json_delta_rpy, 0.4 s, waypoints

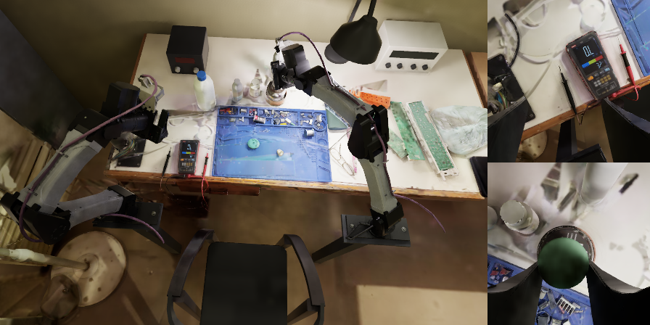R 520 -76 126, 72 31 -62, 40 -92 0, 43. L 224 324 212, 61 -28 -74, -42 -91 0, 75. Camera -238 25 984, 42 2 -91, 6 -100 1

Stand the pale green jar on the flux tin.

{"right": {"position": {"x": 3.1, "y": 1.5, "z": -14.8}, "rotation": {"roll": -0.5, "pitch": 0.7, "yaw": 0.1}, "grip": 0.37}, "left": {"position": {"x": 0.0, "y": -0.1, "z": 0.2}}}
